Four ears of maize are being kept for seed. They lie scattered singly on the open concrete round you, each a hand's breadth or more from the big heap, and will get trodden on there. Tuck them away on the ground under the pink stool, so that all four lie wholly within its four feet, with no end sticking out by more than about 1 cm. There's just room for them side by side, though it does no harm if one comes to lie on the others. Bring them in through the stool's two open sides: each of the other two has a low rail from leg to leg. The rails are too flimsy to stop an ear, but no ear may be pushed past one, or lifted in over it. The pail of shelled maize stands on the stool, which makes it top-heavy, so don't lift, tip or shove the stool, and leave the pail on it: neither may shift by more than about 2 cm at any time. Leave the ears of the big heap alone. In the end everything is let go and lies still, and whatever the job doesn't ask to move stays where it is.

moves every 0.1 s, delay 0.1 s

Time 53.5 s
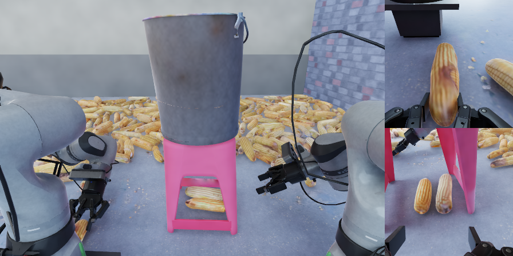C519 R559629458419553525530500595089e668536362 L409649420495554416400500506041e357536405

L511459509498487500490
L518458515497479500490
L526465526496471500490
L532475535497466499490e492507487
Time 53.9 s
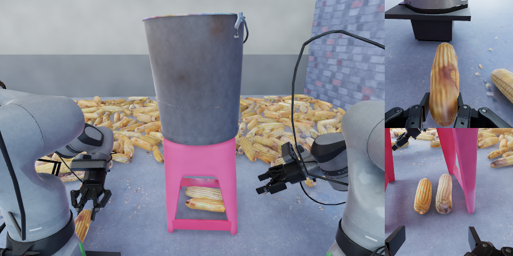C519 R559629458419553525530500595089e668536362 L413640424506555417400500493041e355533402

L536486545497462498490e493515489
L540492551497461498490
L543497555497460496490
L545500558497460496490
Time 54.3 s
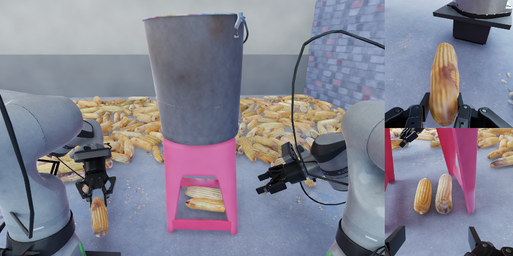C519 R559629458419553525530500595089e668536362 L421636435533557424409498459041e352533398

L545502558497459495490
L544504558497459495490
L540505551497461495490e494520488
L537506544497464494490e494515488
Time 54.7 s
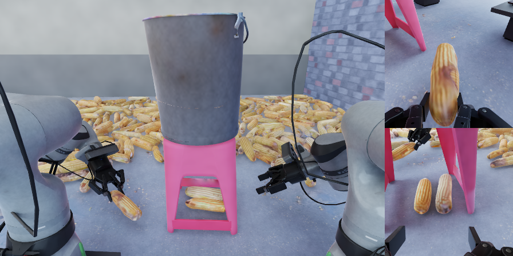C519 R559629458419553525530500595089e668536362 L433639451559557443431499427041e350538395

L531507531497470495490
L526506522498474496490
L521504514498480496490
L517501510498485496490e497499494
